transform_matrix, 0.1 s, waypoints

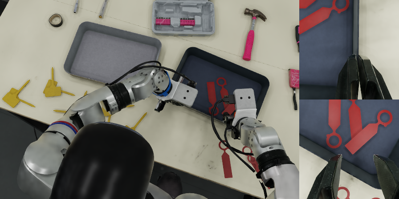R 307 -214 64, 49 18 -85, 36 -93 1, 41. L 305 -68 39, 3 -54 -84, -98 13 -12, 3. Camera 15 -63 925, 29 9 -95, 30 -95 0
right matrix: 0.795 0.360 0.489 0.307 0.312 -0.933 0.180 -0.214 0.521 0.009 -0.854 0.064; gripper: 0.041
left matrix: -0.175 -0.984 0.030 0.305 -0.831 0.131 -0.540 -0.068 0.528 -0.120 -0.841 0.039; gripper: 0.003

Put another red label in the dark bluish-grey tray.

right matrix: 0.776 0.341 0.531 0.263 0.275 -0.940 0.202 -0.230 0.568 -0.011 -0.823 0.068
left matrix: -0.166 -0.986 0.021 0.305 -0.836 0.130 -0.533 -0.068 0.522 -0.106 -0.846 0.039; gripper: 0.000
